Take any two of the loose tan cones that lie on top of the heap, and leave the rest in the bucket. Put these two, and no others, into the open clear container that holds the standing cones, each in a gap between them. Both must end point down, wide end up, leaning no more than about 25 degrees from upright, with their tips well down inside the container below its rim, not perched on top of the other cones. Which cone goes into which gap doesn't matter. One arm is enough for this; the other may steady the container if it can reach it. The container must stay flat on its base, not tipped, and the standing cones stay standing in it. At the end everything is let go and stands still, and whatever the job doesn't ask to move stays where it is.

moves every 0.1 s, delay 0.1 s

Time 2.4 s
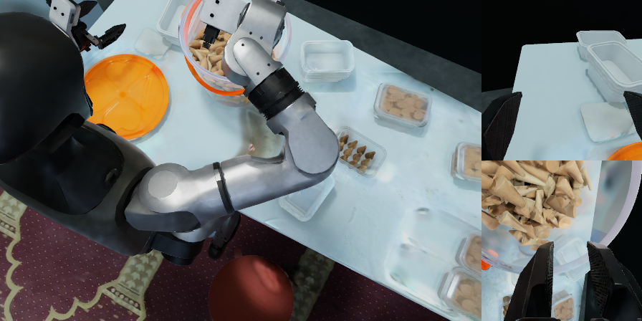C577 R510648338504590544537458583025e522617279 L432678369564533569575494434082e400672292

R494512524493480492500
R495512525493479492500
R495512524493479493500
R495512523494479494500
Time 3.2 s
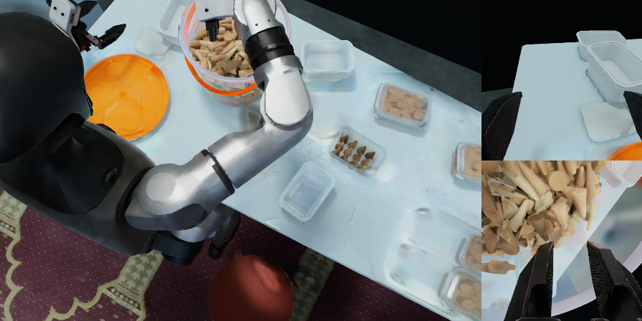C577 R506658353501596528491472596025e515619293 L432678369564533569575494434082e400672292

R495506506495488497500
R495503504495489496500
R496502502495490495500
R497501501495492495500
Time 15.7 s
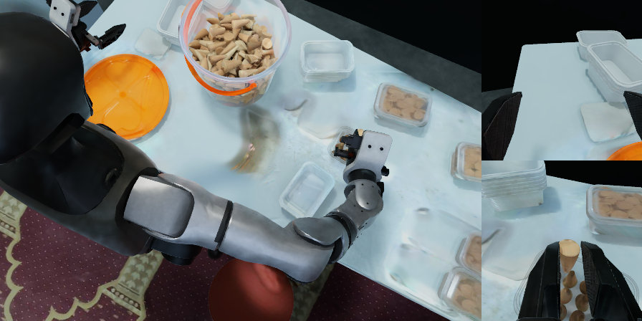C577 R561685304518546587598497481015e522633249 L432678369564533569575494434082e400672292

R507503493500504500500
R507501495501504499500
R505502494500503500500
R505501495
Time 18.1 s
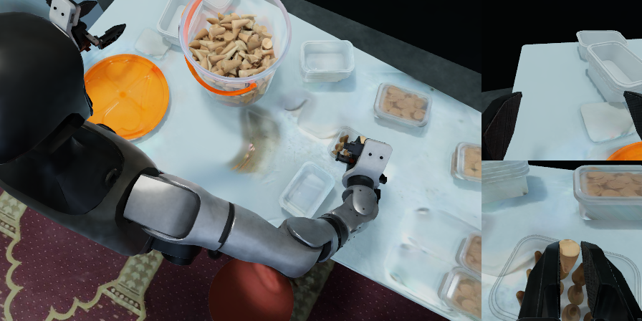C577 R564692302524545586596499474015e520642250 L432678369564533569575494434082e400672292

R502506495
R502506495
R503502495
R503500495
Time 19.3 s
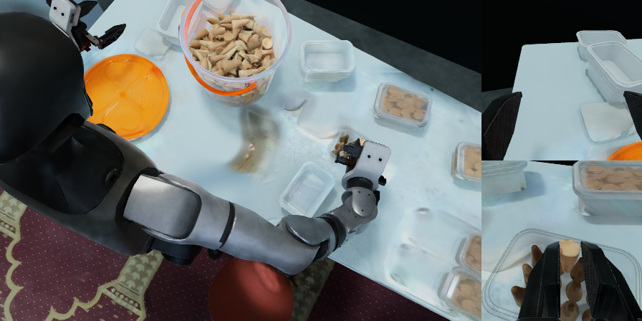C577 R564694302524545586597498474015e519644251 L432678369564533569575494434082e400672292

R501501498
R501500498
R501501498
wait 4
R498501498
R496502498
R496501499
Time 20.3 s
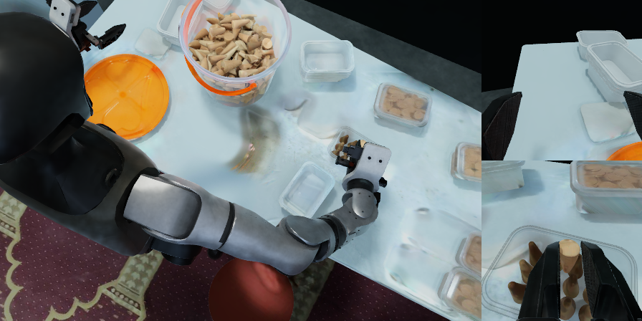C577 R564694301525545586596497474015e519644251 L432678369564533569575494434082e400672292

hold
hold
hold
hold
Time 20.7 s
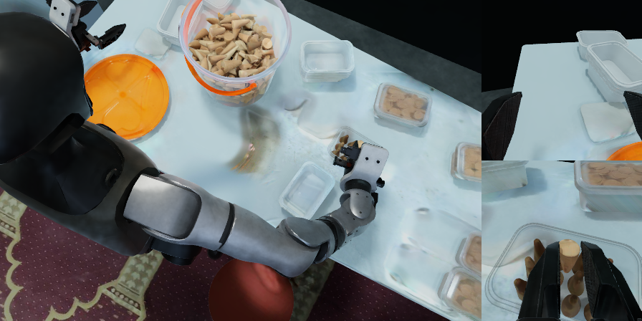C577 R563694301524545586597497474015e519644251 L432678369564533569575494434082e400672292

hold
hold
R500500500500500500514
R500500500500500500510
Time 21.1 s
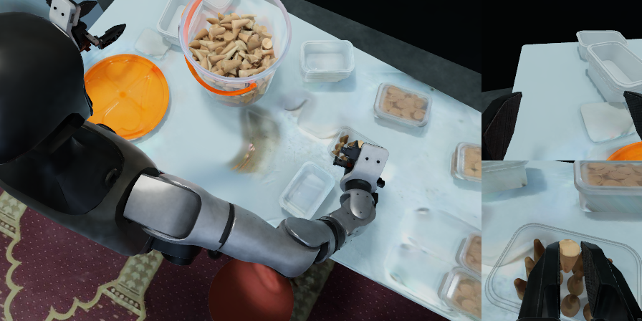C577 R563694301524545586597497474017e519643250 L432678369564533569575494434082e400672292

R500500500500500500505
hold
hold
hold
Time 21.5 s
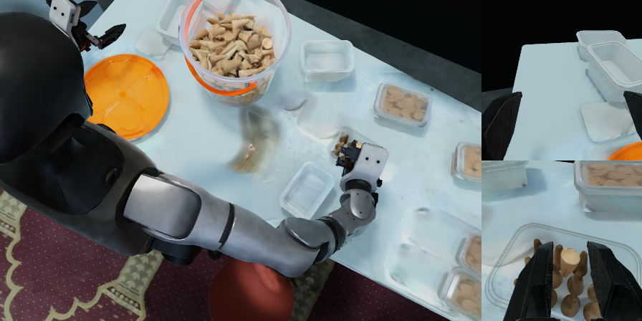C577 R563694301524545586597497474025e519643250 L432678369564533569575494434082e400672292

R500494500
R500488500
R500485509499493497500
R500486518497486495500
R500486522495481493500
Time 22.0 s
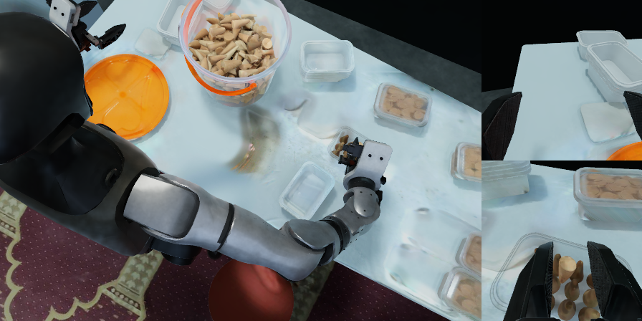C577 R564689303522545587598494479025e520640251 L432678369564533569575494434082e400672292

R499489519493480492500
R497488518492481491500
R497487518492481490500
R494485519492481490500
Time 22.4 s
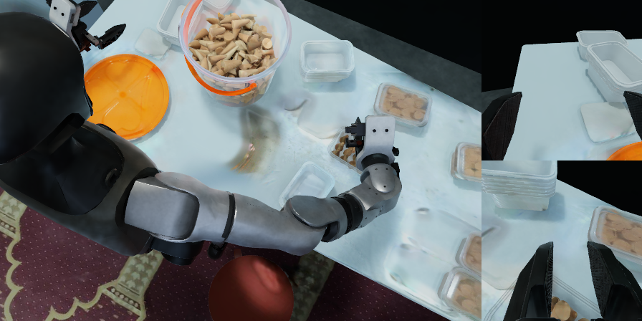C577 R564683312504549587598483505025e522640259 L432678369564533569575494434082e400672292

R494484520492482489500
R491482520492482489500
R488482522492482489500
R486481522492482489500
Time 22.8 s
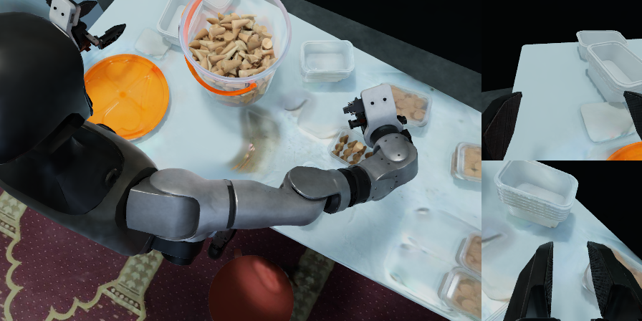C577 R561675321491556583592472529025e522638269 L432678369564533569575494434082e400672292

R483481524491482488500
R481481524491482488500
R479480524491482488500
R478480524491482488500
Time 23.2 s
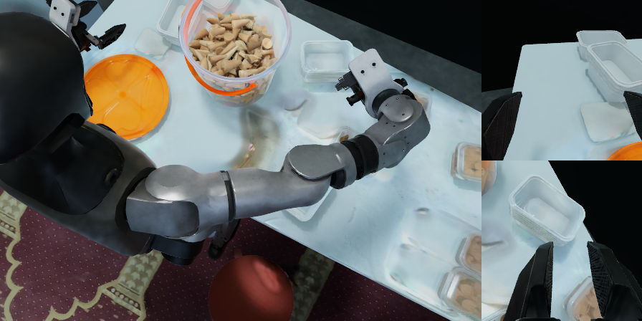C577 R556667330483565574578462551025e523631276 L432678369564533569575494434082e400672292

R476479524490483488500
R475480522490483488500
R474482519490483488500
R473483517490483487500
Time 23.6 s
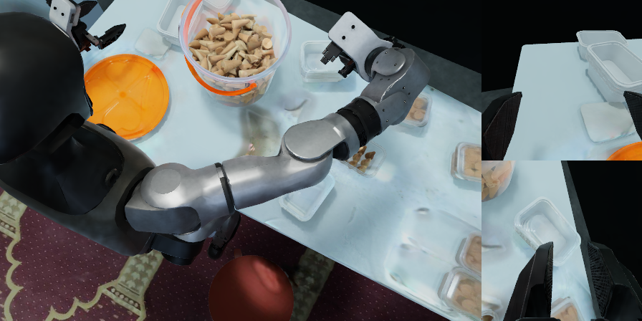C577 R549658339479575563559458569025e522624281 L432678369564533569575494434082e400672292

R471483516490483487500
R469484514490483487500
R469485513491484487500
R467486511491483486500
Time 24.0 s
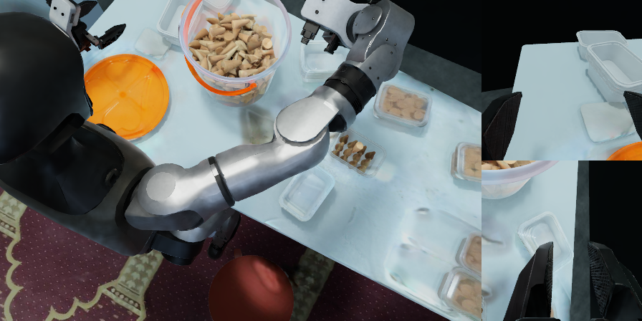C577 R540652345481585550537459584025e519617286 L432678369564533569575494434082e400672292

R466488511491482486500
R465489510491482487500e490489512
R465489509492482487500
R464488509493482487500
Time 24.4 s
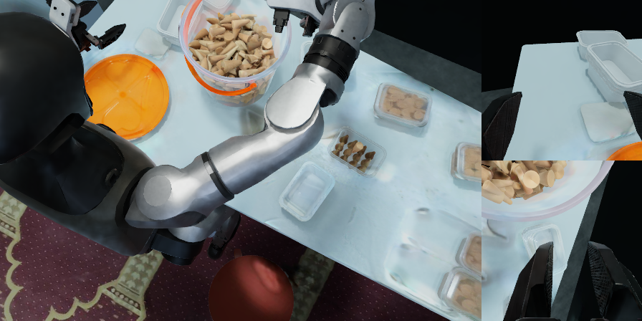C577 R530649348485592537515465593025e517612289 L432678369564533569575494434082e400672292

R463489509494482487500
R464497506492483487500
R467503504490484487500
R470511502489485487500
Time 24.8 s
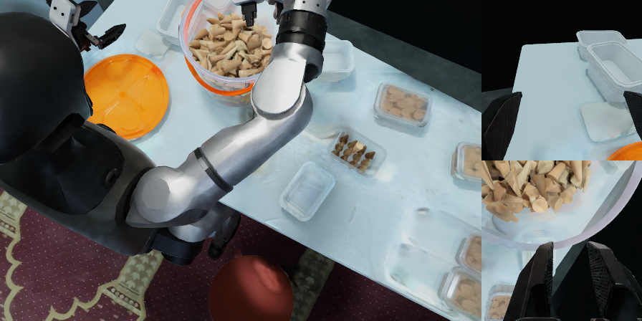C577 R516647351493597523487476596025e512609294 L432678369564533569575494434082e400672292

R474516501488486487500
R480519499488489488500
R485517499490492489500
R493512499493495492500
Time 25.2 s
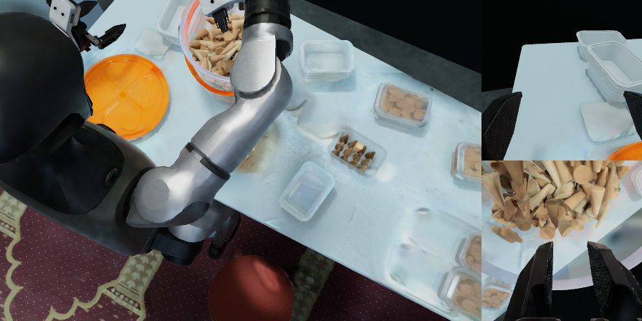C577 R507655351504600507469494595025e506611300 L432678369564533569575494434082e400672292

R495510500494497494500
R495509501495497495500
R496507501496498495500
R497504501497498495500e489498506
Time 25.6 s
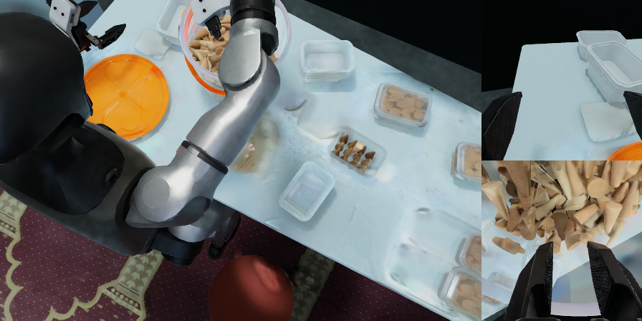C577 R505661350509600498465505593025e502614304 L432678369564533569575494434082e400672292

R498501501499498496500e491495504
R497501502499499498500
R496502502499499498500
R495502503499499498500
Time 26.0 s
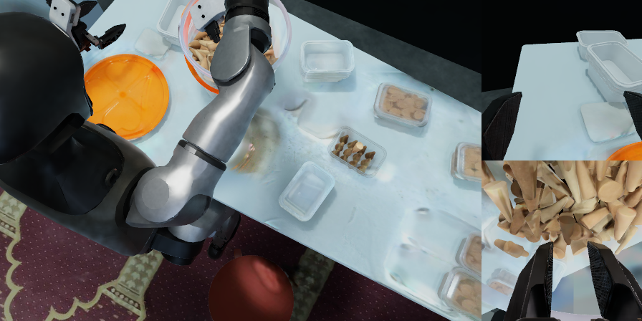C577 R505664350514599494464511593025e500614305 L432678369564533569575494434082e400672292

R496502502499499498500
R497499503
R498497503
R498495503
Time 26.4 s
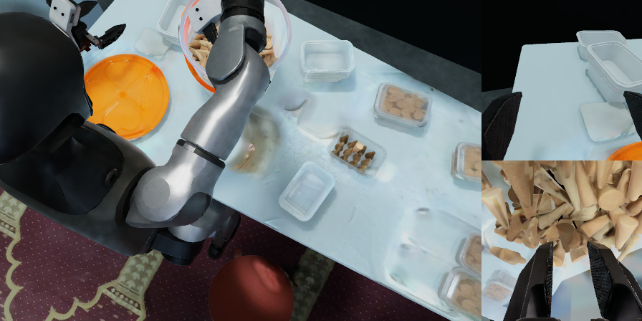C577 R504666350515599492463513592025e499616306 L432678369564533569575494434082e400672292

R498495503
R498495503
R498495503
R498495503
R497495503
R497495503
R497495503
R498495503
R498495503
R497495503
R499503502500497498500
R500510501500495498500
R501512501500494498500
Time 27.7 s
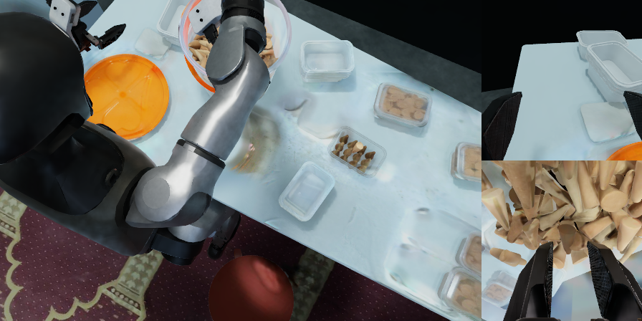C577 R504668349515598491462514591025e499616306 L432678369564533569575494434082e400672292

R501509502501496497500
R500506503501497498500
R499505503
R500504503
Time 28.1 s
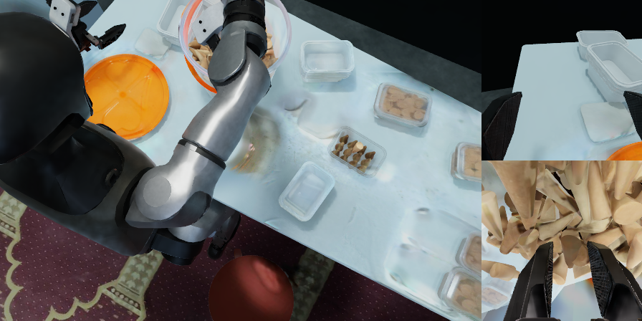C577 R505673348516598490459516590025e499619306 L432678369564533569575494434082e400672292

R500502504
R500502504
R500503504
R500501504
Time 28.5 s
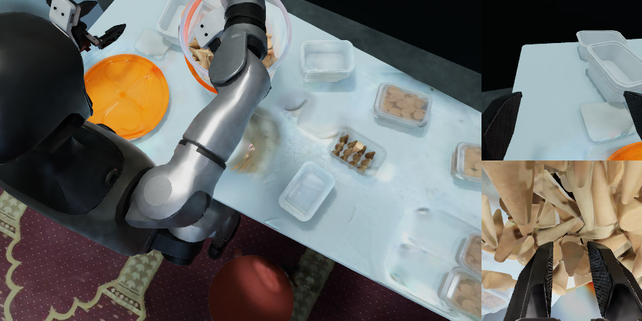C577 R505675348516598490458515590025e499620306 L432678369564533569575494434082e400672292

R499500503
R499500503
R499500502
R499500502
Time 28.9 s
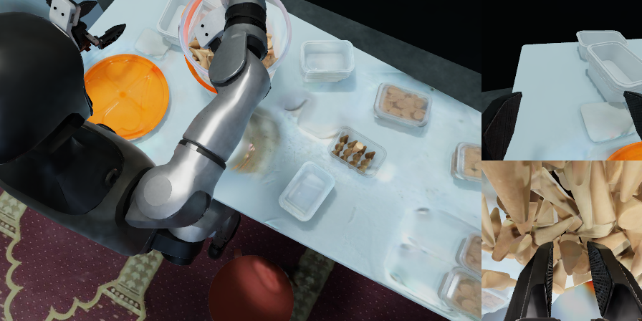C577 R505675348516598491458515590025e499620306 L432678369564533569575494434082e400672292

R498500502
R498500502
R499500502
R499500502
R499500502
R499500502
R499500502
R498500502
R498500502
R499500502501500498495
R499500502501500498495
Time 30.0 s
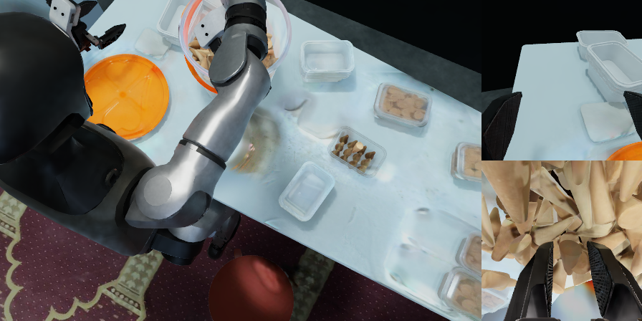C577 R505675348516598491458514590025e499620306 L432678369564533569575494434082e400672292

R499500501500499498492
R499500501499499498492
R499500500499499498492
R499500500499499498493
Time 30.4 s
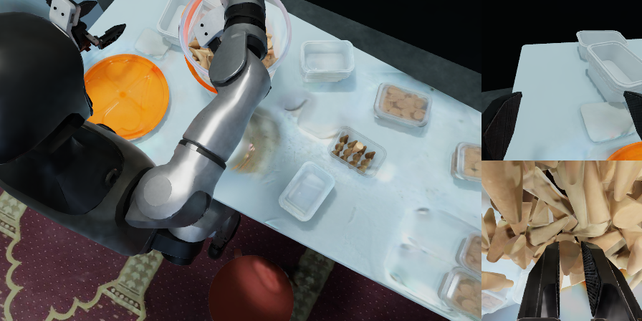C577 R505675349516599493459513590016e499620306 L432678369564533569575494434082e400672292

R499500500500499499495
R499500500499499499495
R498494500499499498506
R498488501
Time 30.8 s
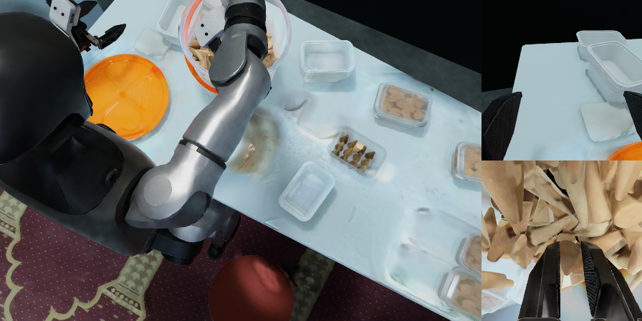C577 R505675349516599493458513590015e499620306 L432678369564533569575494434082e400672292

R496471502
R494454506
R491447506
R491449505
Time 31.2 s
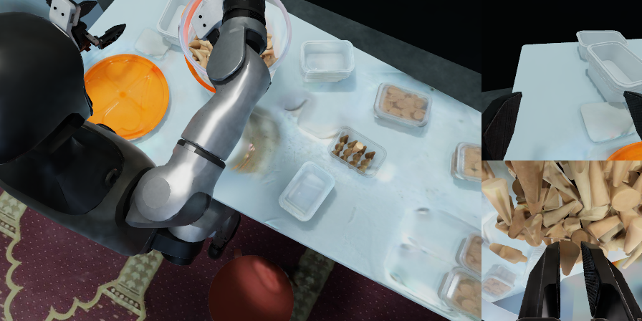C577 R505666349518598491459516590015e499616306 L432678369564533569575494434082e400672292

R492466504
R495483503
R498494502
R498494503
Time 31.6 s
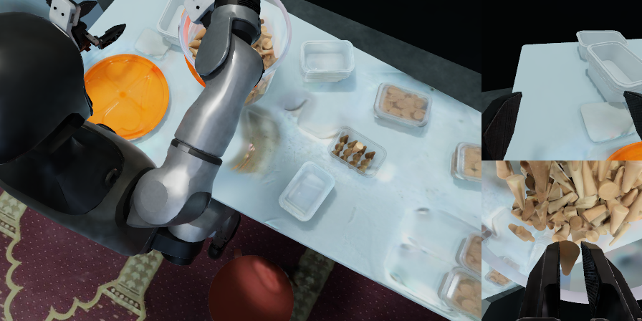C577 R504657349517598491458516589015e496611306 L432678369564533569575494434082e400672292

R498493504
R497493504
R497493504
R497493504
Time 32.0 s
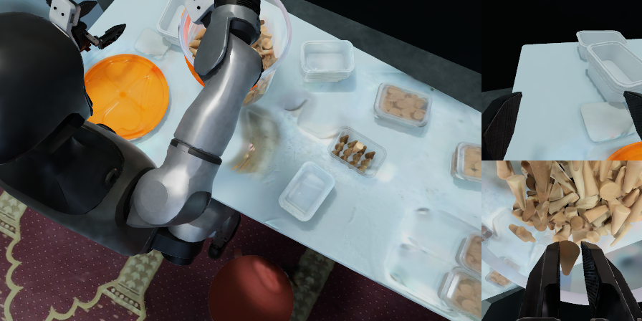C577 R504657349517598490458516589015e496612307 L432678369564533569575494434082e400672292

R497492504
R497492504
R497492504
R497493504
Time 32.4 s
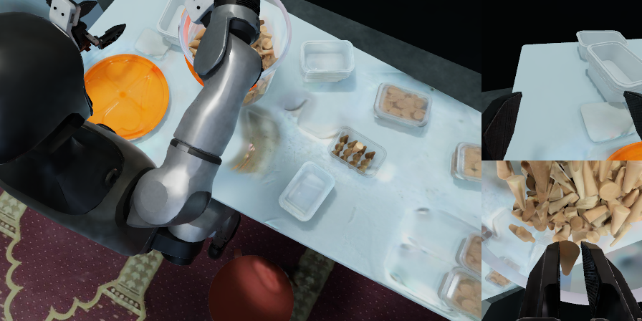C577 R504657349517598490458516589015e496611306 L432678369564533569575494434082e400672292

R497493504
R503489501506504502500
R509485498509508504500
R514484494511512507500
R513486494512512508500
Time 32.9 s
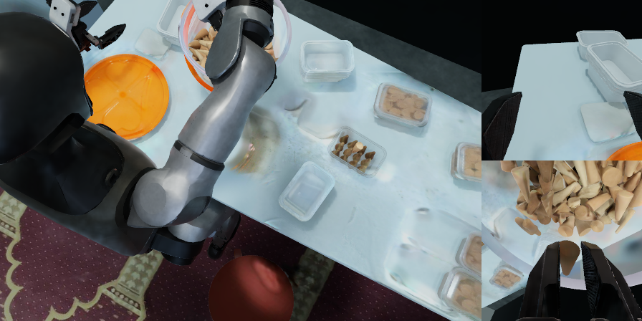C577 R507654348514599494463511592015e500608303 L432678369564533569575494434082e400672292

R515486494513514509500
R514486495513514509500
R515488496513514509500
R516488496513514510500
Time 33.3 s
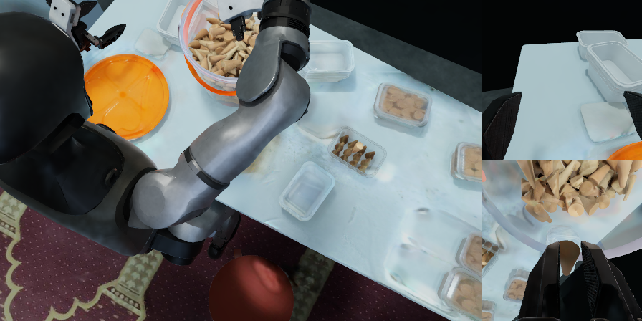C577 R515651344503600507481494598015e509602293 L432678369564533569575494434082e400672292

R517490496513514510500
R517490497513514510500
R518494498513514509500
R519497498512515510500
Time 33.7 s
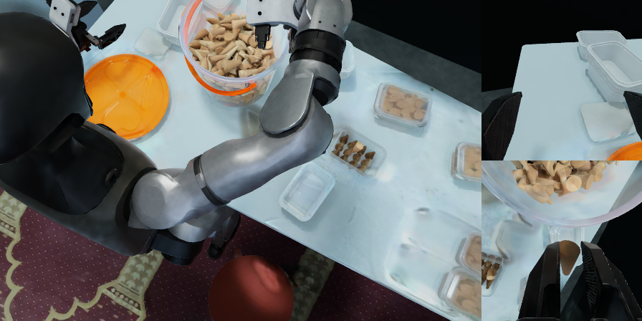C577 R525648339494597522503478597015e515601283 L432678369564533569575494434082e400672292

R520502499512515510500
R521504500512515510500
R522508500512515510500
R523509500513515510500
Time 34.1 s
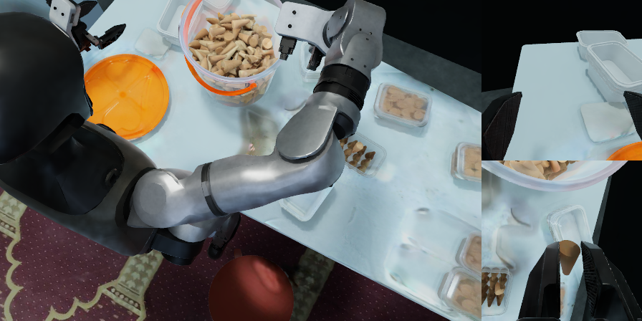C577 R535652335489592537529467590015e520605275 L432678369564533569575494434082e400672292

R523510500514516510500
R522509500515516510500
R521509499515515510500
R522508498516515509500
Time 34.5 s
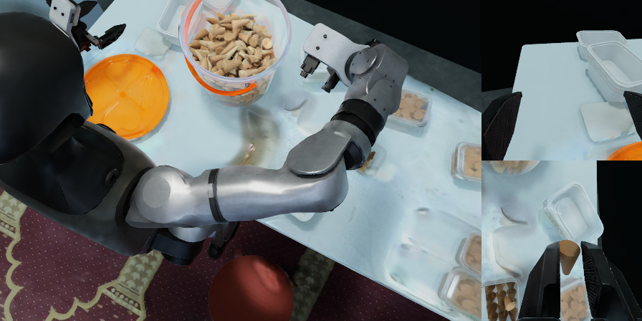C577 R545660330488585550552462577015e523611270 L432678369564533569575494434082e400672292

R522508497516515509500
R522508495516516509500
R523508493516516509500
R524508490517517509500
